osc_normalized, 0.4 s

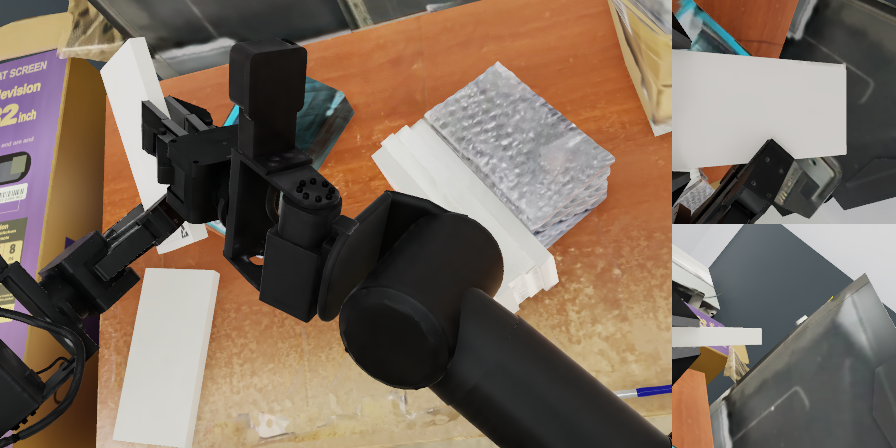R 448 67 205, 75 64 -20, 38 -65 -66, 15. L 393 91 152, 72 -54 -43, -19 -75 63, 87. Camera 106 -225 739, 36 25 -90, -8 -95 -29

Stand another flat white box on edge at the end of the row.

[-0.033, -0.054, -0.037, -0.078, 0.008, 0.015, 1.00, -0.165, 0.173, 0.061, 0.124, 0.052, -0.026, -0.99]
